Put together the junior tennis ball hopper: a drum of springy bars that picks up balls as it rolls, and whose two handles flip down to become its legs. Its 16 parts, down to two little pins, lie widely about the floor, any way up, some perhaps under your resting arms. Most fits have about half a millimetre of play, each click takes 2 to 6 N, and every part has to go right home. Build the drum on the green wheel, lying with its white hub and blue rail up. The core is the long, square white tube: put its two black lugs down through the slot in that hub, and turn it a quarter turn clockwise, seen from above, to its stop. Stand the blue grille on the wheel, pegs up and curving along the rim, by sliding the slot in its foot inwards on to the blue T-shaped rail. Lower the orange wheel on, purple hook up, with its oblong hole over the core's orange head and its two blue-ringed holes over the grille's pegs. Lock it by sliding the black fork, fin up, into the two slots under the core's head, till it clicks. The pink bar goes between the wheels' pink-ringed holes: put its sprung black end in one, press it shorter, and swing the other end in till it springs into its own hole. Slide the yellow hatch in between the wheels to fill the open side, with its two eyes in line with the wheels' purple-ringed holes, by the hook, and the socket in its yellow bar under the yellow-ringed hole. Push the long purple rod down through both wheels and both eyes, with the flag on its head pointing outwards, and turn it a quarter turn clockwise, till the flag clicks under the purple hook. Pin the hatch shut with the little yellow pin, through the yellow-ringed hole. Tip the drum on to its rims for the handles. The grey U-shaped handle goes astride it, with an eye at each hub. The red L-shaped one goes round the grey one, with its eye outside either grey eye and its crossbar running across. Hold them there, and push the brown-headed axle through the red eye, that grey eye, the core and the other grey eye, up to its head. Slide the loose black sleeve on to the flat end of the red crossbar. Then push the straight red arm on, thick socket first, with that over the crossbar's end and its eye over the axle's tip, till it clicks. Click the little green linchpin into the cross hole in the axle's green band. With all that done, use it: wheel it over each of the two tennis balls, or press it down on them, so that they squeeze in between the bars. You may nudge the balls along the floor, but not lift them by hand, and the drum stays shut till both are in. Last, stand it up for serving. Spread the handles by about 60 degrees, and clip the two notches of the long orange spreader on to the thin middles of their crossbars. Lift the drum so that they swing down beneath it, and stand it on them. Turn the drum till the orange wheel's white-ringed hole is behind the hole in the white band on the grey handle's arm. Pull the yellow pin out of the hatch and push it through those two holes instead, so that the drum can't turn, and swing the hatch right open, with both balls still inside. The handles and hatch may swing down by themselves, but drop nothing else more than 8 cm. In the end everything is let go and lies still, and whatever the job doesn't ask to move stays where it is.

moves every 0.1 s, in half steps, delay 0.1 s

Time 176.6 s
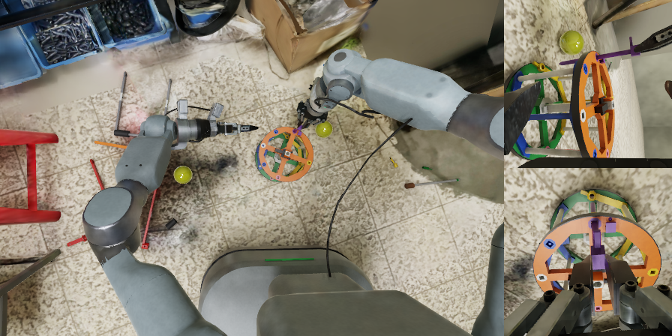C584 R560726295492597476594500467011e616593266 L524730296596527510528406480100e446644227

R500524500
R500524498
R500518500
R500516500
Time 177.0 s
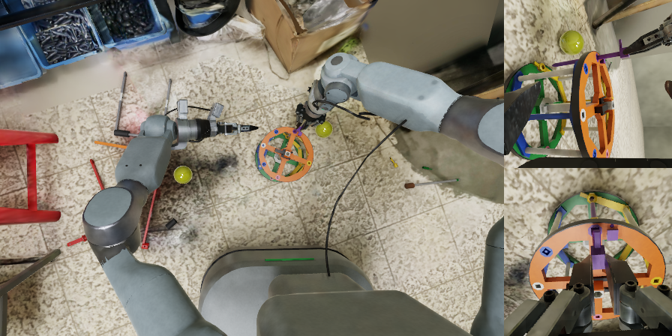C584 R561730295492597476594500467011e614596266 L524730296596527510528406480100e446644227

R500516500
R500512500e486502501
R498512500e484500501
R500512500
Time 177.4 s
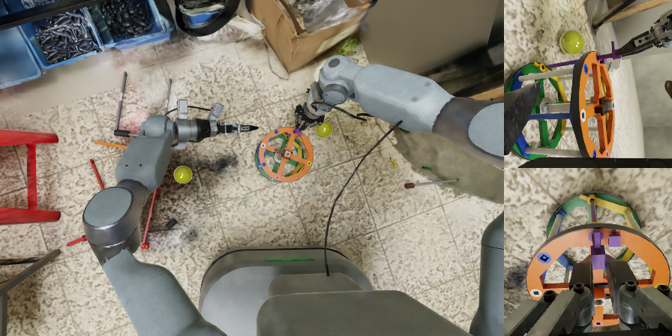C584 R560733295492597476594499467011e613598266 L524730296596527510528406480100e446644227

R500508502
R500506500
hold
hold
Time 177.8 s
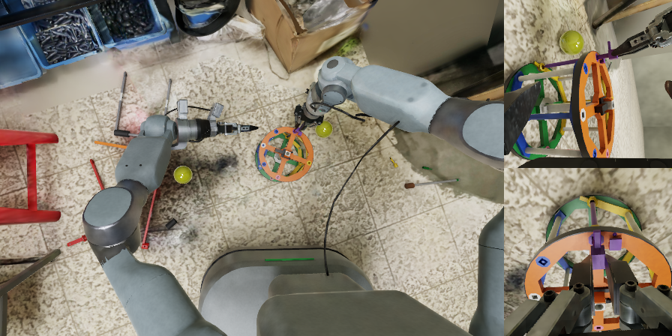C584 R561735295492597476594500467011e612599266 L524730296596527510528406480100e446644227

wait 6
R500504500
R500506500
R500506500
hold
R500504500
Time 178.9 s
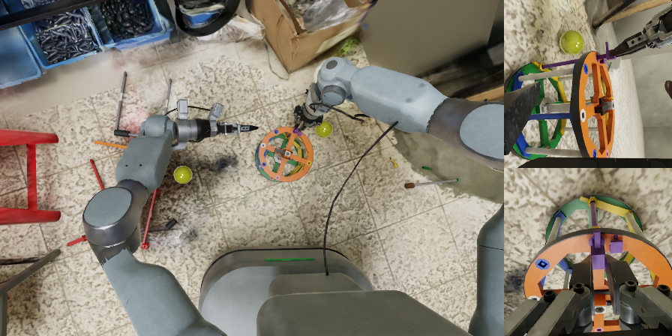C584 R560736295492597476594500467011e612599266 L524730296596527510528406480100e446644227

R500506500
R500506500
hold
hold
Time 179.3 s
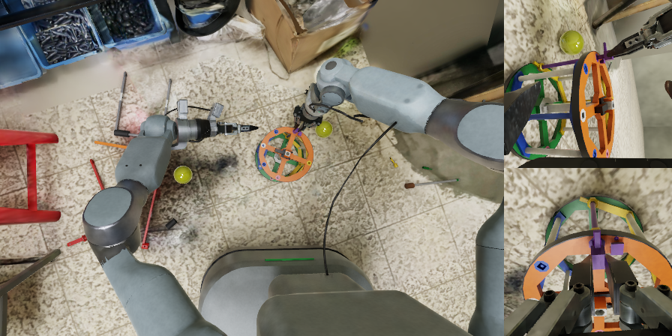C584 R560737295492597476594500467011e611600266 L524730296596527510528406480100e446644227

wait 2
R500502500
R500506500
R500508500
R500508500
R500506500
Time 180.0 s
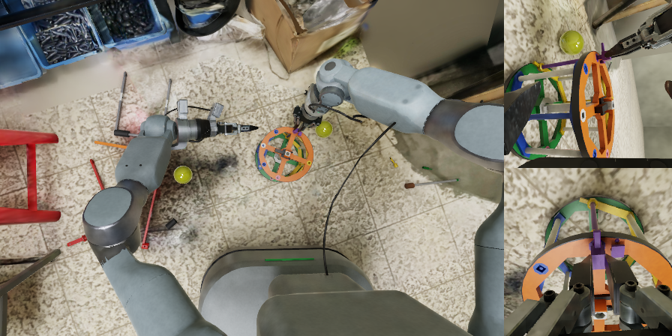C584 R560738295492597476594500467011e611601266 L524730296596527510528406480100e446644227

R500506500
R500508500
R500508500
R500508500
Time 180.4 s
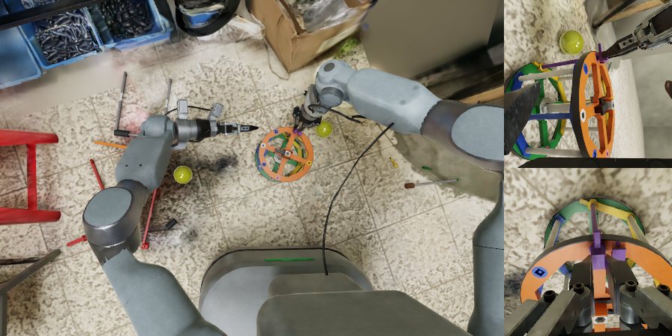C584 R560739295492597476594500467011e610602266 L524730296596527510528406480100e446644227

R500508500
R500504500
Re492494501
Re492494501
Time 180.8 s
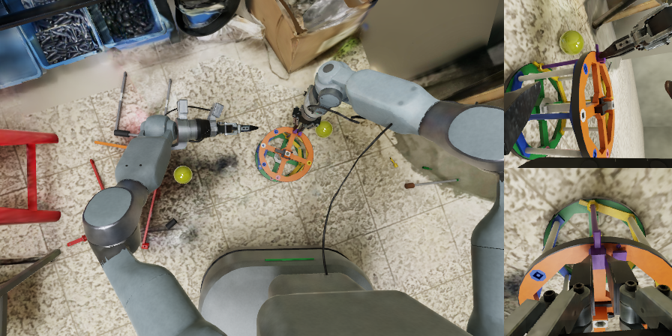C584 R560740295492597476594500467011e610603266 L524730296596527510528406480100e446644227

hold
hold
hold
R500500500500516500490
R500500500500532500490
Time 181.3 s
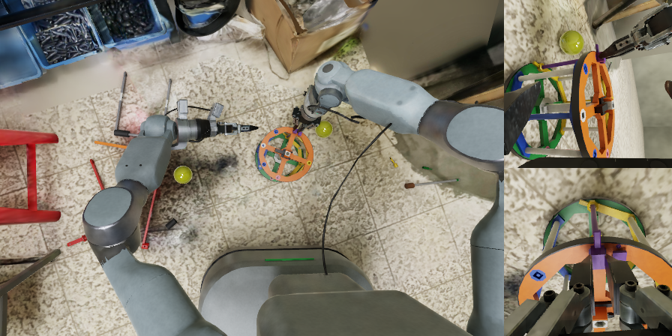C584 R560740295492597477594499465011e610602266 L524730296596527510528406480100e446644227

R500500500500536500490
R500500500500536500490
R500500500500536500490
R500500498500536500490
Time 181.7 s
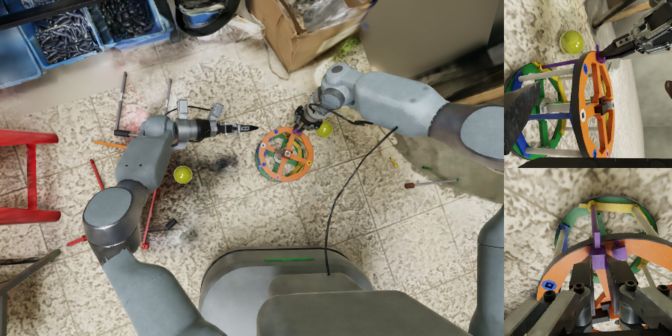C584 R560740295486597479581499441011e615602266 L524730296596527510528406480100e446644227

R500500498500534500490
R500500498500534500490
R498500500500536500490e543514489
R498500498500536500490e547518488
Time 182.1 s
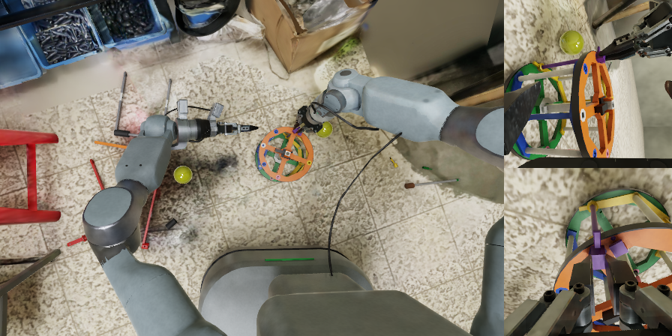C584 R560740295481597484562499422011e621602265 L524730296596527510528406480100e446644227

R498500498500536502490
R498500498500536502490
R500500498500536500490
R498500498500534500490
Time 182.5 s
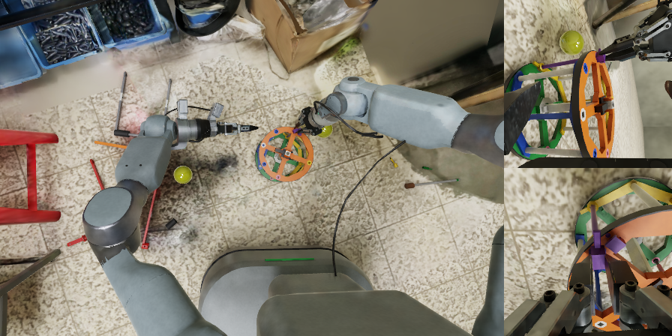C584 R561740295478597490539499408011e629604263 L524730296596527510528406480100e446644227

R498500498500534500490
R498500498500536500490
R498500498500536500490
R498500498500534502490
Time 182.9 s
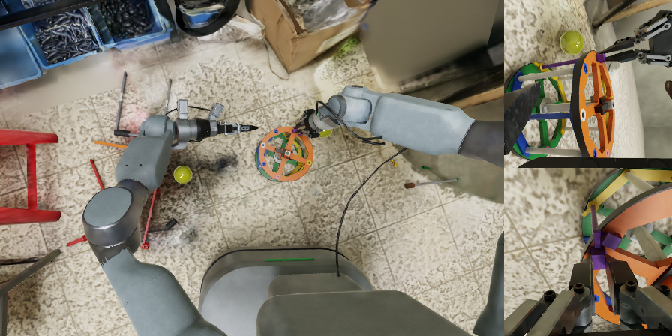C584 R560740295476597496513499401011e634606260 L524730296596527510528406480100e446644227

R498500498500534502490
R498500498500536500490
R498500498500536500490
R498500498500534500490
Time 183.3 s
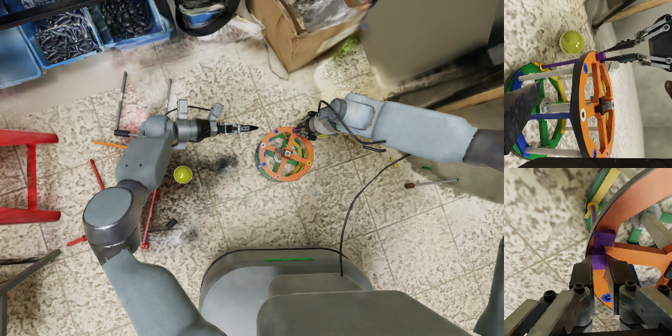C584 R560740295476597503486499401011e640610258 L524730296596527510528406480100e446644227

R498500498500534500490
R498500498500536502490e506502496
R498500498500520502490e498490504
hold
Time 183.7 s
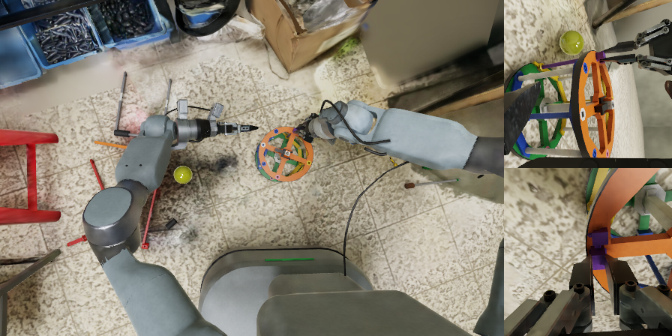C584 R560740295476597508461499408011e643613255 L524730296596527510528406480100e446644227

hold
hold
R498500498500500500514
R498500498500500500512
R498500498500500500510
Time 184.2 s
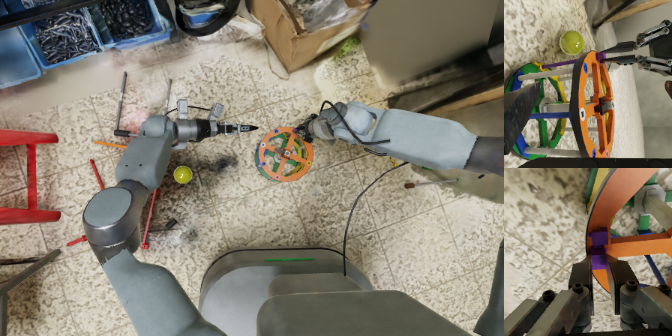C584 R560740295477597509461499408020e642613256 L524730296596527510528406480100e446644227

hold
hold
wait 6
R504486498
R508470499
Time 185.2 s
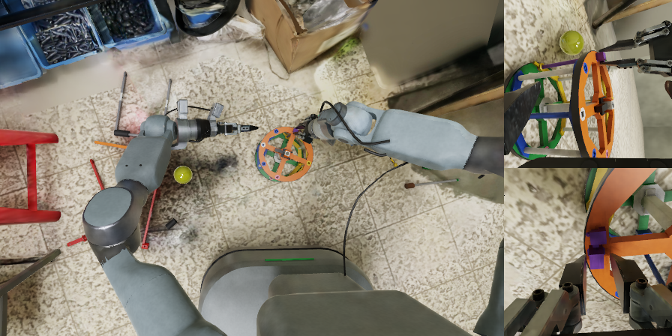C584 R560740294477597508461499408022e642612256 L524730296596527510528406480100e446644227

R512460501e505448506
R510456499e501438510
R531468494502502498528
R547480486500506502528
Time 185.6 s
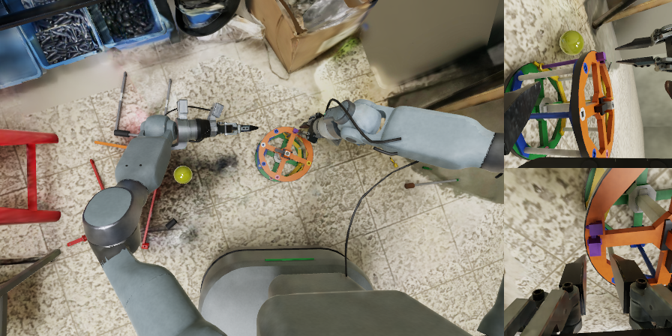C584 R562732294477597509461499408027e645604256 L524730296596527510528406480100e446644227

R582504475498514504518
R605520470500518506500e565476459
R617530463498520504500e566478453
R617530463498518502500
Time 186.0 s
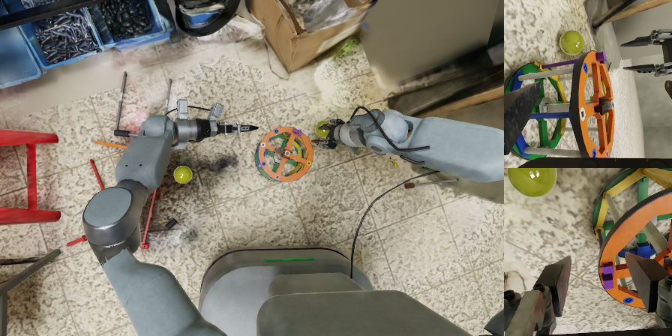C584 R583734288474596511449496414049e659600247 L524730296596527510528406480100e446644227

R613528469500518504500
R613532463500520504500
R615532461500520504500
R614530461500518504500
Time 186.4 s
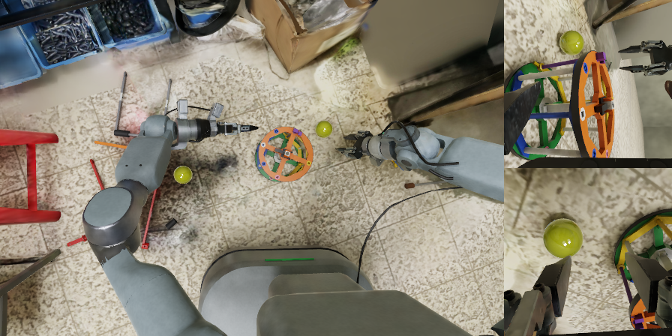C584 R603739283473595515440496420049e670599236 L524730296596527510528406480100e446644227

R615530465502518502500
R617532467502518502500
R617532465502516502500e540510427
R621532466504516500500e536512429
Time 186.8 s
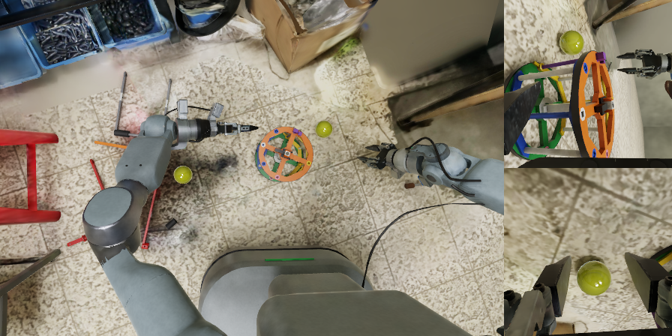C584 R626745276472594520430495428049e680600222 L524730296596527510528406480100e446644227

R619530467504518500500
R619530467502516500500
R621530468502514498500
R625532466504514496500
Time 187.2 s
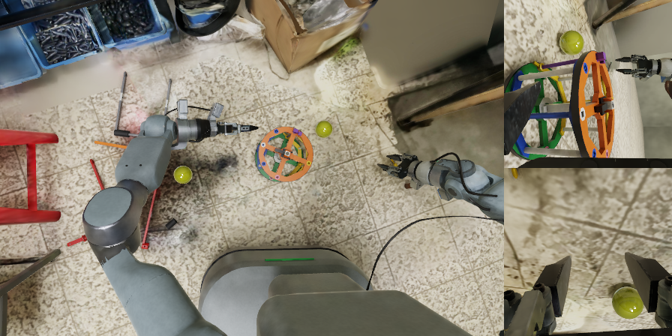C584 R651752269474593526422496438049e686602210 L524730296596527510528406480100e446644227

R623532466504514496500e511514461
R625532462502514496500e509518467
R598528476504512498500
R571528486502508498500
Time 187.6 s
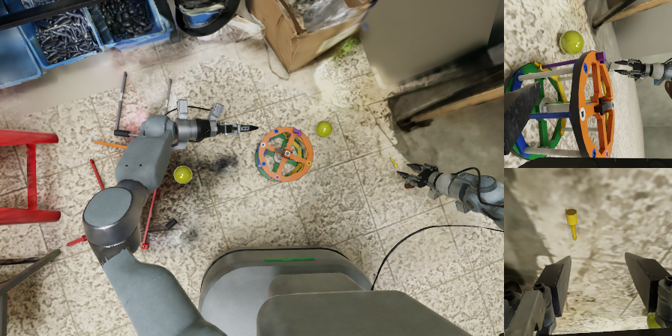C584 R674758262478592531416498445049e687605205 L524730296596527510528406480100e446644227

R532528499
R507526509
R497520510
R500518506
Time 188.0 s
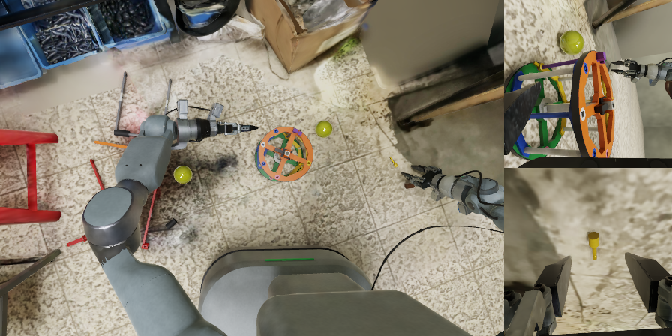C584 R677762263478592531416498446049e686608207 L524730296596527510528406480100e446644227

R504510504
R502504502
R504500502
hold
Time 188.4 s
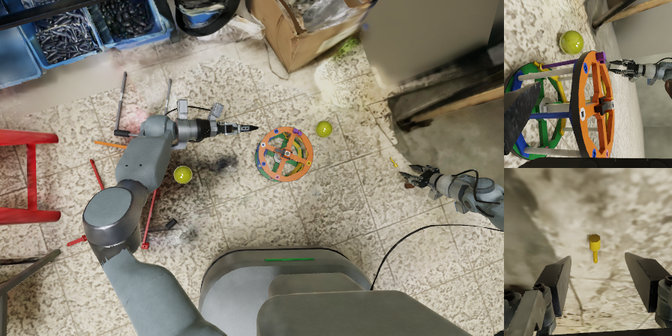C584 R677764263478592531416499446049e685610209 L524730296596527510528406480100e446644227

hold
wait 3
R495518508500500500476
R493532511500500500476
R491534511500500498483
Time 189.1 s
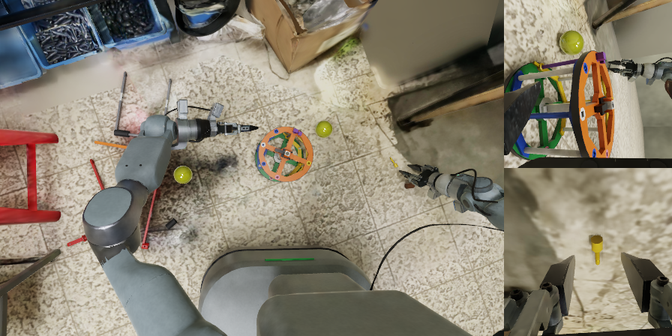C584 R676766264478592532416499446036e684612210 L524730296596527510528406480101e446644227

R499528508500500498495
R500518506
R502514504
R500514504
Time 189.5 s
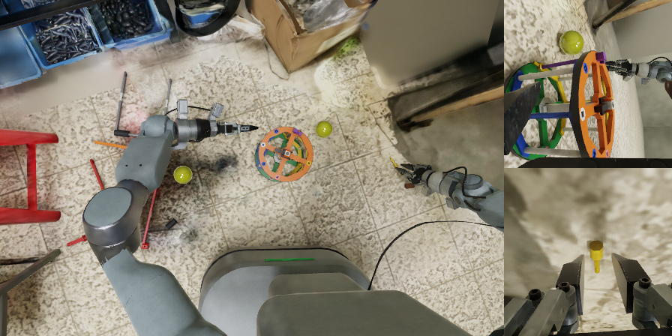C584 R675772266479592532416499446025e681617214 L524730296596527510528406480101e446644227

R496514504
R498512504
R500514504
R500512504
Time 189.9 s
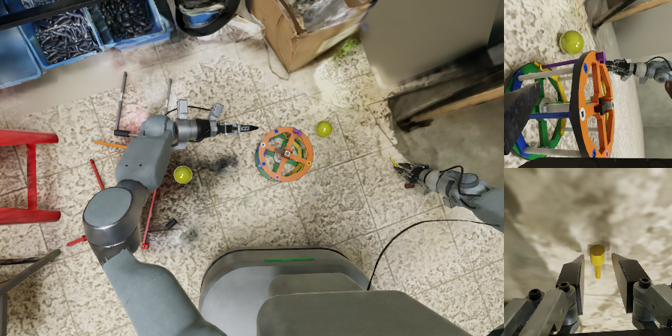C584 R674775267479592532416499446025e680619216 L524730296596527510528406480101e446644227

R500508502500500500475
R500504500500500500475
R500500500500500500486
R500500500500500500489
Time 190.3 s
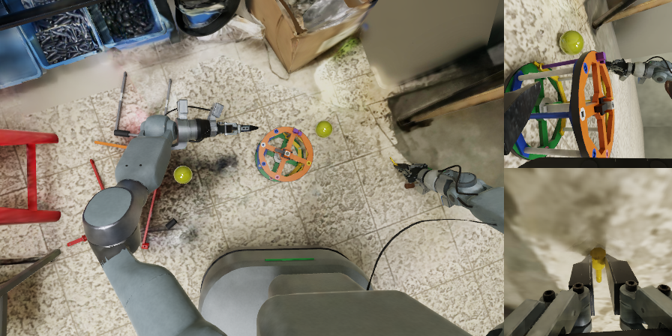C584 R674776268479592532416499446012e679620216 L524730296596527510528406480101e445644226

R500500500500500500489
R500500498500500500489
R500488498 L526488456524504500500
R500476500 L551478414546508502500
R502466502 L572478379550514502500
R500466500 L584476378550516500500
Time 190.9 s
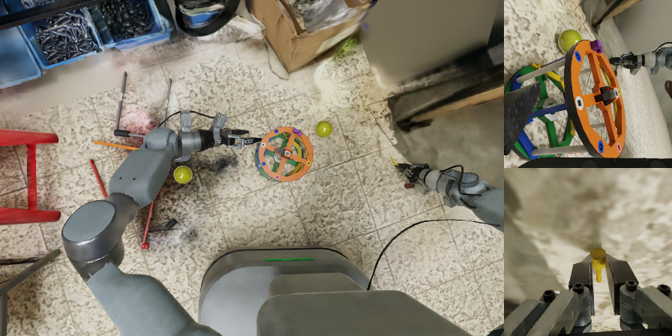C584 R674773268479592532416499446012e680618215 L528729287595527514531415458101e438642219

R482464499497512508490 L580482380552514498500
R464460499495522514490 L574490378552514500500e479510440
R438460503494536524490 L572496375550514502500e485516441
R421462504492546529490 L569490387552510500500
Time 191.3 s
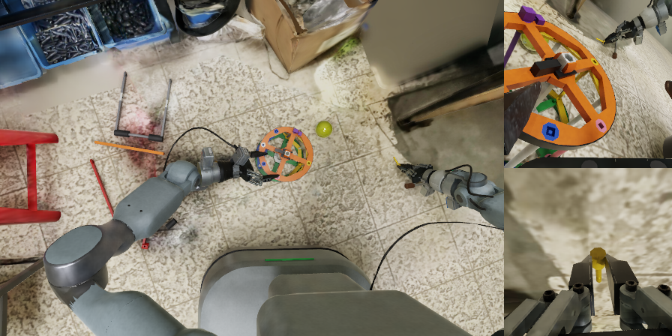C584 R670765267477592532410492458012e684612211 L543728263596525514526440424101e432641208

R416466499489546531490 L569490387552510500500
R418464501489548531490 L570494381550512502500
R418466499485546533490 L542494425526508500500
R418468493483544533490 L516494473e502512476
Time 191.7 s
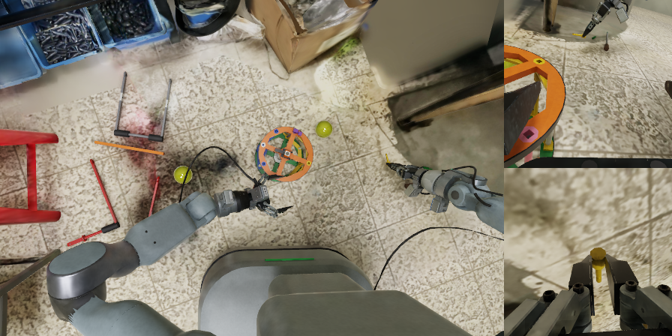C584 R652757268467588535406465499012e686609206 L557727239597521515520473406101e430644200

R422466498483544533490e508500473 L502498502e502510480
R420466496483544533490e508502473
R422466498481542535490
R418466495479540536490
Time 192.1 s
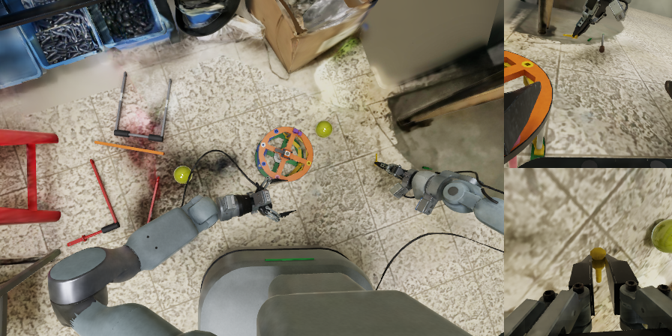C584 R635751268457583536423446534012e687609202 L557727240597521515520473406101e431645198

R426466500479540534490
R424466496479540534490
R424466496477538534490 Le501508486
R422468494475536536490 Le501508482
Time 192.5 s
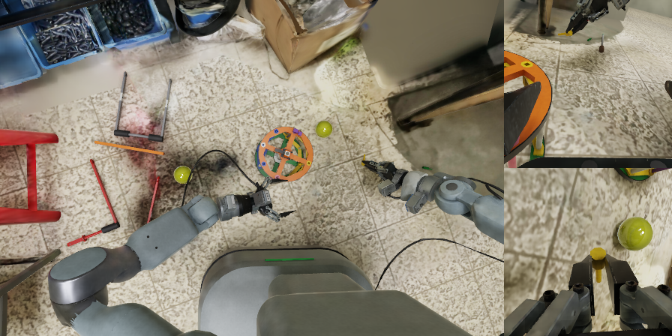C584 R622745268449577537450438561012e688609201 L557727240597521515520473406101e431645197

R424466498475538536490
R422468496475536536490e499516490
R420466496475534536490e499520490
R420466496475536538490
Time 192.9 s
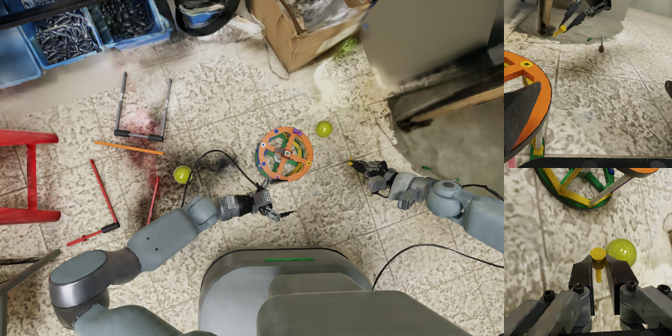C584 R607738268440570540488443582012e687611200 L557727240597521515520473406101e431646196

R420466496475536538490
R420468494473534538490
R420466496473534538490
R420466498473534538490 Le501506484
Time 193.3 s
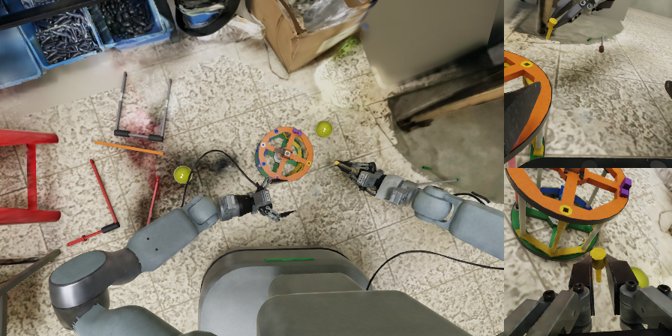C584 R591731268434560544526463589012e686615201 L557727240597521515520473406101e431646195

R420466496473532538490 Le501508484
R420464496473532538490
R438478495480524528490e491534493
R454492494486516521490e491534491
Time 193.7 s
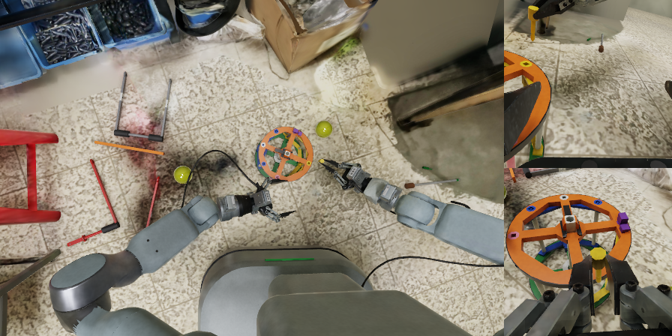C584 R576725268430551550554491584012e684620202 L557727240597521515520473406101e431647194

R480512496491510509490
R494522498
R504524502
R502522502
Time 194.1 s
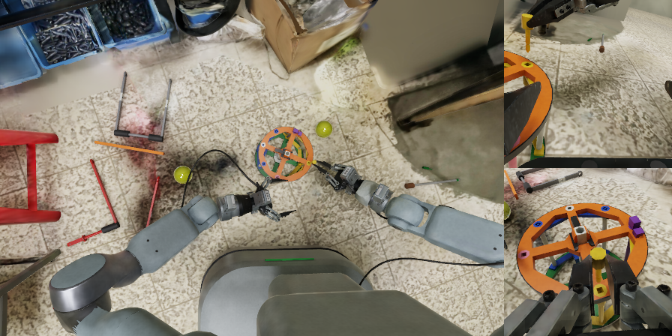C584 R572727268430549552559499581012e683625202 L557727240597521515520473406101e431647193

R502514500 Le501506488
R502506498 Le501506488
hold
hold
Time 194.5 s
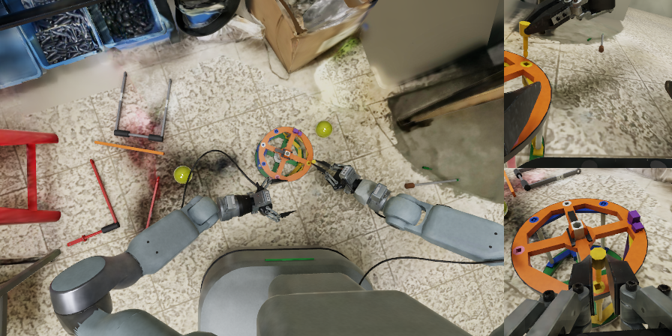C584 R572729268430550552559499580012e682627202 L557727240597521515520473406101e431648192

hold
hold
hold
hold
hold
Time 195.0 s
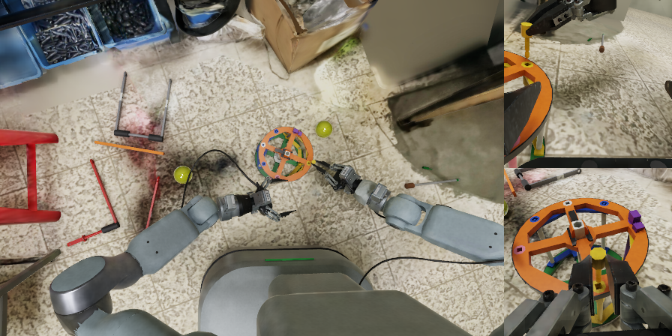C584 R572729268430550552559499581012e682627202 L557727240597521515520473406101e431648192

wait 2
R500502500
R500504500
R500506500500500502490
R500508500
R500508498
